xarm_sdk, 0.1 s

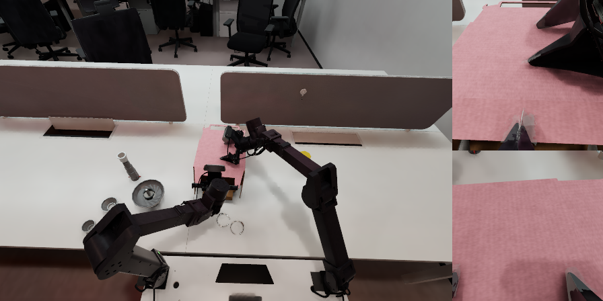R 468 83 133, 15 80 -58, 98 -18 0, 87. L 339 113 127, 92 -3 -40, -4 -100 -1, 0. Camera -100 75 817, 64 0 -77, 2 -100 2
right.set_servo_cartesian([468.0, 83.1, 133.2, 179.7, -54.4, 79.7])
right.set_gripper_position(839)
left.set_servo_cartesian([339.5, 113.3, 127.1, -178.2, -66.7, -3.7])
left.set_gripper_position(0)

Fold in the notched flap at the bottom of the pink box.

right.set_servo_cartesian([468.7, 78.3, 119.6, 179.8, -52.1, 79.1])
right.set_gripper_position(850)
left.set_servo_cartesian([345.1, 109.1, 117.7, -179.3, -67.0, -3.7])
